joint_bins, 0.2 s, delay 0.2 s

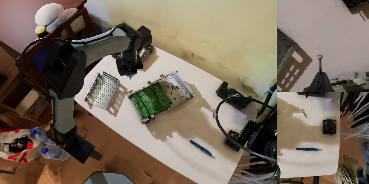R joints -12 78 98 -84 -5 -12, 275 -290 308, 45 0 -89, 2 -100 1, 98. L joints -8 114 90 -68 0 -57, 364 187 80, -4 0 -100, 74 -67 -3, 3. Camera 34 -71 789, 36 23 -90, 54 -84 0

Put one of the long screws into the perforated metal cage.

128 128 128 128 128 128 255 137 116 114 131 127 137 0
